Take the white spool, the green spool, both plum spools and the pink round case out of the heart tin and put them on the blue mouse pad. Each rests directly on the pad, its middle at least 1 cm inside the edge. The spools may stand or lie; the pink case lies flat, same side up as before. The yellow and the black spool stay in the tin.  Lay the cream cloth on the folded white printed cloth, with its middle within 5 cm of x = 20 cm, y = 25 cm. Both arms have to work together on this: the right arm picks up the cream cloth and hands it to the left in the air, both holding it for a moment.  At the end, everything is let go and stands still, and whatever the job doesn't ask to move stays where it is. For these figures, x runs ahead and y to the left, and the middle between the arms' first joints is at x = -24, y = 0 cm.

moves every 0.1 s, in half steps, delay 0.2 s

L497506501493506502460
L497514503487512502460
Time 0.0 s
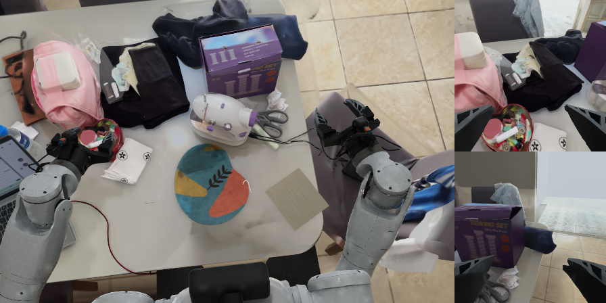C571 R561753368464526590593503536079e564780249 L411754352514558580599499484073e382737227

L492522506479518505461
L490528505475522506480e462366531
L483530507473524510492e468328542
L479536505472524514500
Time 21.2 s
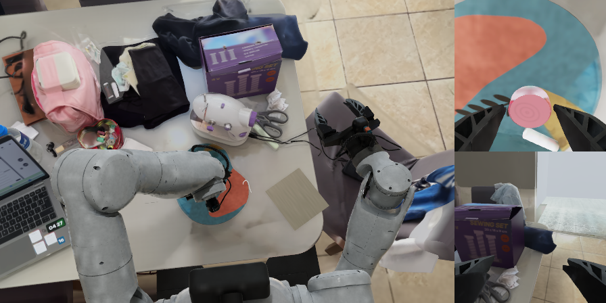C571 R561753368464526590593503536079e564780249 L477804327494599514408500460054e441672298

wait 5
L500478500500504500500
L500454500498508499500
L476432515497514497500
L455424527497520497500
L435450535498514499479
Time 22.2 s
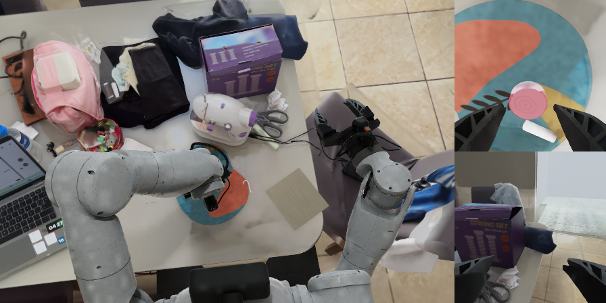C571 R561753368464526590593503536079e564780249 L476796327496599512406500467054e438668295

L433478534498510499479
L431492533498508499488
L431494535498508499500
L431498533498508499500
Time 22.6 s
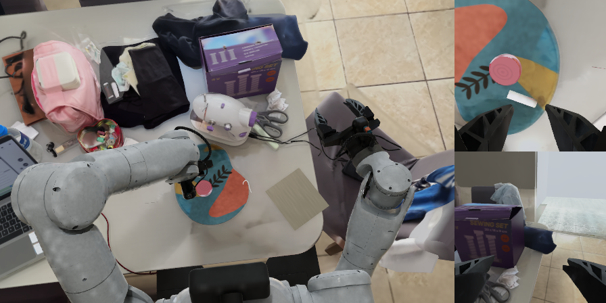C571 R561753368464526590593503536079e564780249 L461790334498599510402500478034e429664289

L431498533498506499500
L457500519
L457500521498504499500
L447500524496510499500
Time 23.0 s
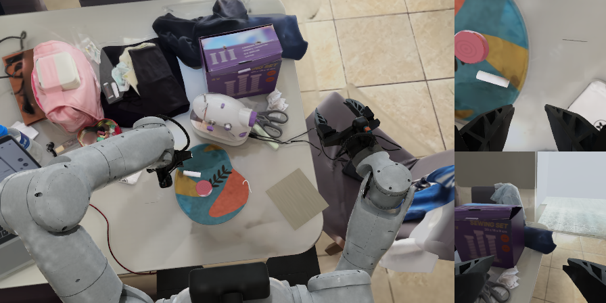C571 R561753368464526590593503536079e564780249 L450789339498600509402500481034e423665288

L429500534498508499500
L459500520
L459500520498504499500
L447500524496508499500
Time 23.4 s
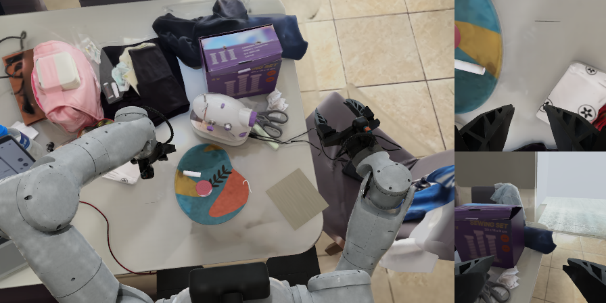C571 R561753368464526590593503536079e564780249 L440789344499600508401500488034e418668287

L429500534498508499500
L459502520
L459502520500504500500
L447500524498508499500
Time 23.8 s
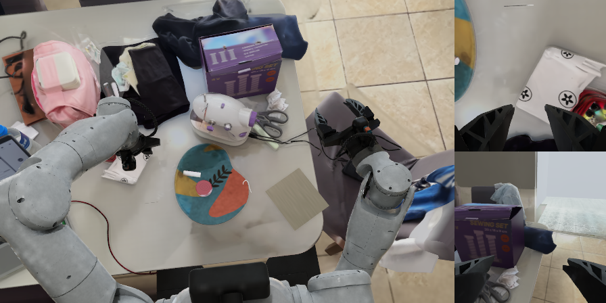C571 R561753368464526590593503536079e564780249 L430789349500600506400500494034e414671288

L433500534498508499500
L459502522
L463500521498504499500
L450498527496508499500e502520513
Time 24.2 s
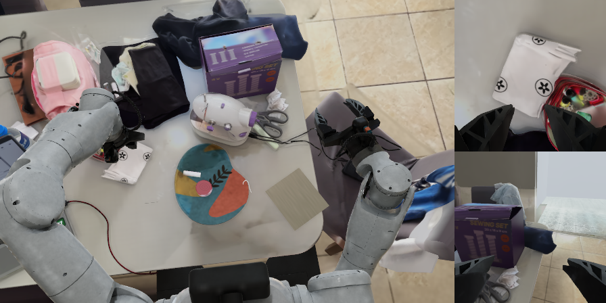C571 R561753368464526590593503536079e564780249 L419789354500600504400500500034e411675288

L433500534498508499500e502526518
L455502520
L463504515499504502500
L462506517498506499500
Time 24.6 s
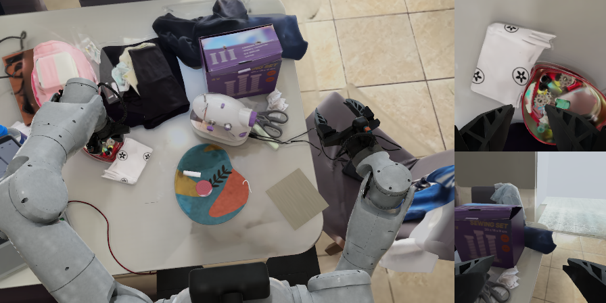C571 R561753368464526590593503536079e564780249 L410788359500600502400500505034e411680291

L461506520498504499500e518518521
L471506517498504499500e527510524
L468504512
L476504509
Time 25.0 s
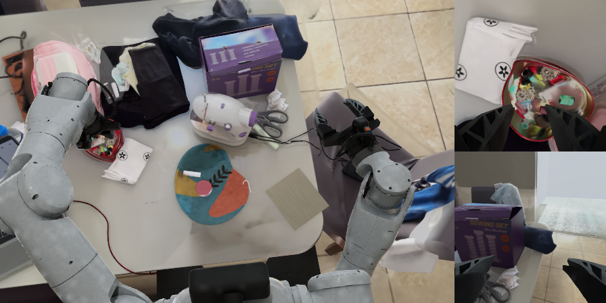C571 R561753368464526590593503536079e564780249 L404789362501600500401501510034e412683293

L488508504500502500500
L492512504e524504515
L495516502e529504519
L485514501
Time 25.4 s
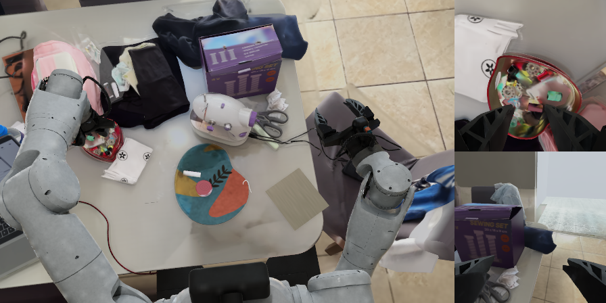C571 R561753368464526590593503536079e564780249 L401790363502600501401502511034e414685296

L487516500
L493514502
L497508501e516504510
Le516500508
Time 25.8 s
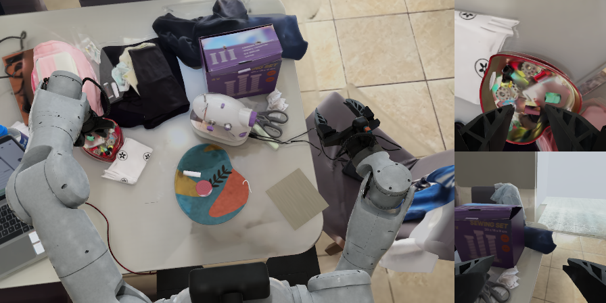C571 R561753368464526590593503536079e564780249 L399793363501600500401501511034e418686298

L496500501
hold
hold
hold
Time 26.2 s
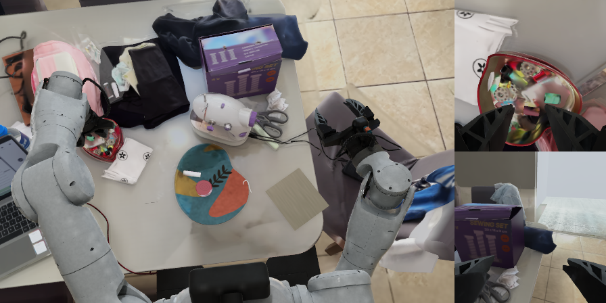C571 R561753368464526590593503536079e564780249 L399793363500600500401500511034e419686298

hold
L491502501509500499500
L484504503515498499500
L479504499518494498500
L483504500518496498500
L482502498513496498500e490484486
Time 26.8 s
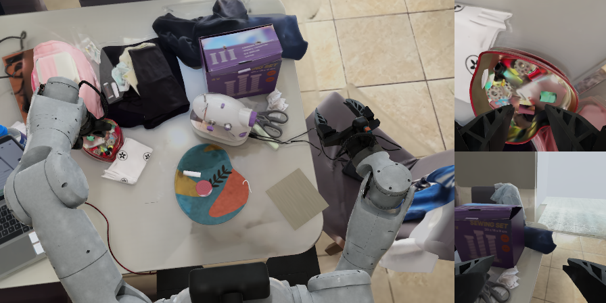C571 R561753368464526590593503536079e564780249 L396794365501599511400500510034e416684296

L485502499513496498500e493486489
L488500498508498501500
L489502496508498501500
L486502504513496500500
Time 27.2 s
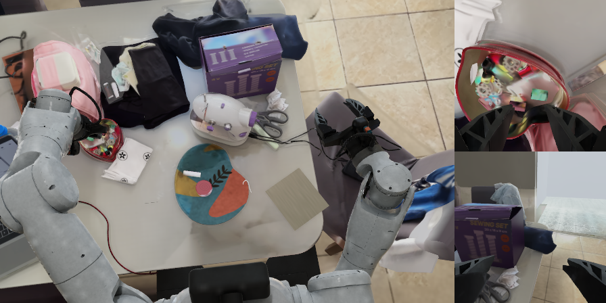C571 R561753368464526590593503536079e564780249 L394795365502598519400500508034e413682293

L488502498507496498500
L494500498
hold
hold
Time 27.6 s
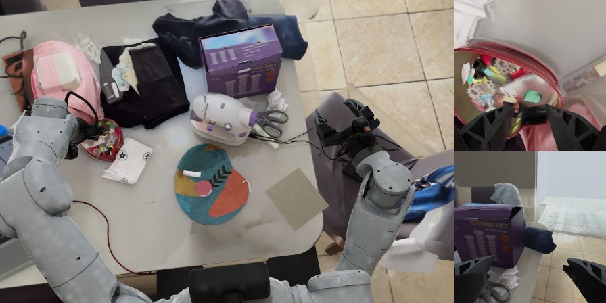C571 R561753368464526590593503536079e564780249 L392796365502597524400501506034e412681292

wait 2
L498504499
L498510499
L499510497
L501512498
L500514500
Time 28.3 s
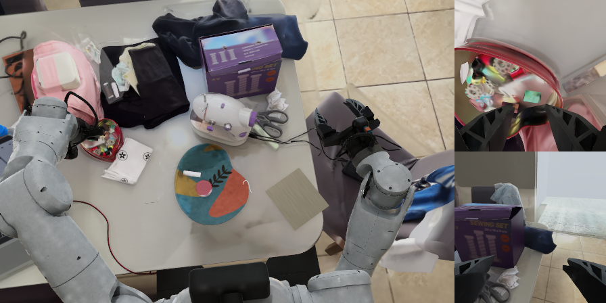C571 R561753368464526590593503536079e564780249 L392797365502597524400500506034e411682292

L500518500
L502516501
L502516501
L501516503
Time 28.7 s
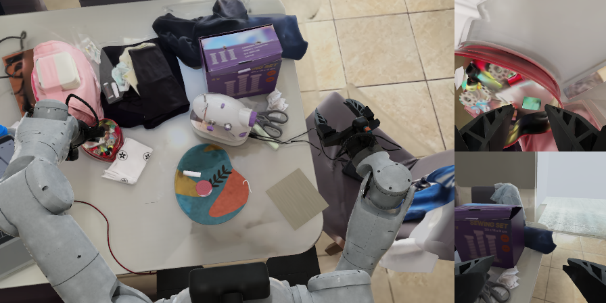C571 R561753368464526590593503536079e564780249 L392799365502597524400500506034e411683293

L501510503502500501476
L502504501502500501476
L503500499500500500486
L501498503500500500494
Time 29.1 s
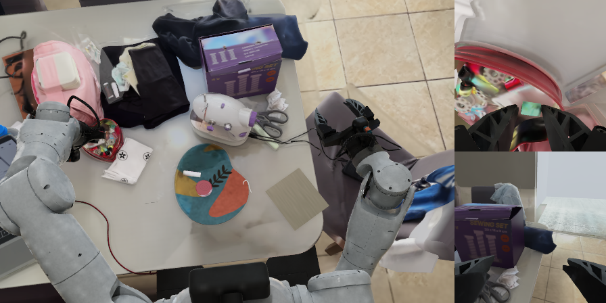C571 R561753368464526590593503536079e564780249 L392802365501597524400500507017e411684293

L501498503500500500494
L502500501500500500494
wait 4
L500478500
L500454500
L515430493500496500490
L529420483500492500490
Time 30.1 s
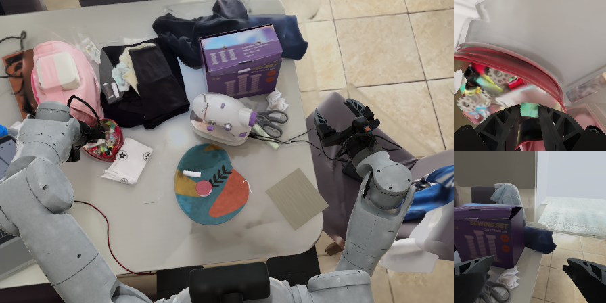C571 R561753368464526590593503536079e564780249 L393796364502597524400500506017e412679291

L548448472502490501504
L557482465502488501500
L562502456498488499500
L563500460498488499490
